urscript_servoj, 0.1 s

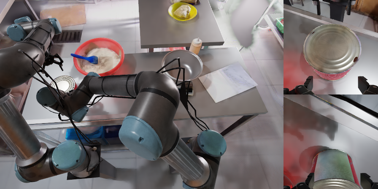R joints 151 -55 87 -147 -107 33, 326 403 126, 45 21 -87, -42 91 0, 88. L joints 100 -60 82 -81 -98 -13, 502 484 127, -48 -23 -85, -42 91 -1, 87. Camera -145 1 944, 49 -3 -87, -8 -100 -1
servoj([2.6381, -0.9540, 1.5213, -2.5684, -1.8740, 0.5694]) # right
rq_move(0) # right
servoj([1.7466, -1.0489, 1.4273, -1.4065, -1.7158, -0.2186]) # left
rq_move(1) # left

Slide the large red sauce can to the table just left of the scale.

servoj([2.6354, -0.9374, 1.5285, -2.5929, -1.8730, 0.5668]) # right
servoj([1.7453, -1.0379, 1.4454, -1.4352, -1.7168, -0.2203]) # left
